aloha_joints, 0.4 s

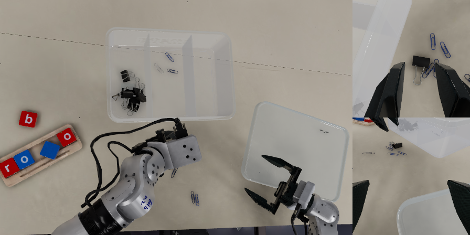R joints -1 -39 -11 -3 28 1 65, 242 -148 56, 51 84 -20, 85 -52 1, 82. L joints -57 52 -44 -11 -36 49 -25, 313 47 56, 33 -59 -73, -93 -33 -16, 32. Camera 293 208 700, 11 -25 -96, 0 -97 25
[-1.001, 0.910, -0.761, -0.198, -0.634, 0.851, -0.433, 0.39, -0.011, -0.672, -0.194, -0.050, 0.487, 0.024, 1.133, 1.00]

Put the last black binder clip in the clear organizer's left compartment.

[-0.976, 0.797, -0.831, -0.056, -0.549, 0.749, -0.406, 0.38, -0.011, -0.672, -0.194, -0.050, 0.487, 0.024, 1.133, 1.00]
